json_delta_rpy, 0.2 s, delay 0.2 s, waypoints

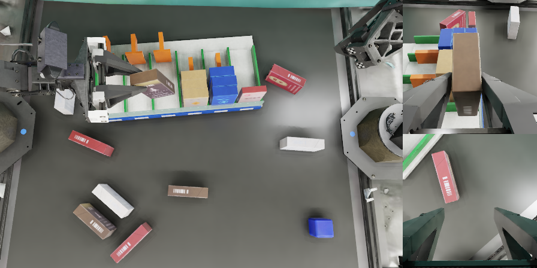R 154 -294 215, 29 33 -90, 75 -67 0, 43. L 70 97 181, 10 -97 -22, -99 -11 0, 20. Camera -137 -3 677, 21 -3 -98, 1 -100 4

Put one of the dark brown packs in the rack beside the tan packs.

{"right": {"position": {"x": -0.2, "y": 0.0, "z": 0.1}, "rotation": {"roll": -0.3, "pitch": 0.6, "yaw": 0.3}, "grip": 0.76}, "left": {"position": {"x": 2.6, "y": -0.1, "z": -12.2}, "rotation": {"roll": -0.1, "pitch": -0.1, "yaw": 0.1}, "grip": 0.16}}
